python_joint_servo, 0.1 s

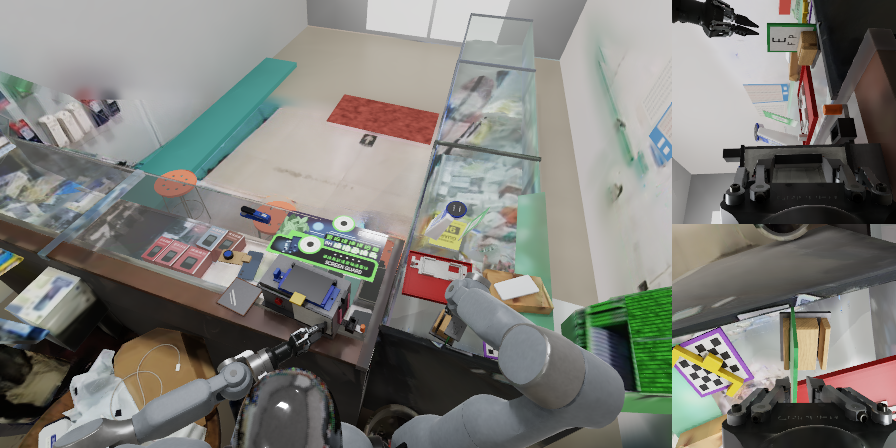R joints -74 -67 11 121 4 17 -25, 385 -459 162, 31 -24 -92, 62 78 0, 18. L joints 47 -30 30 -123 43 2 -4, 405 -48 102, 51 -86 -8, -4 7 -100, 49. Camera -105 -49 1154, 67 -5 -74, -6 -100 1
right.servo_j([-1.289, -1.165, 0.195, 2.117, 0.068, 0.292, -0.428])
right.gripper.move(0.018)
left.servo_j([0.822, -0.527, 0.524, -2.149, 0.754, 0.043, -0.078])
left.gripper.move(0.049)

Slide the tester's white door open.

left.servo_j([0.816, -0.464, 0.494, -2.113, 0.707, -0.027, -0.127])
left.gripper.move(0.043)
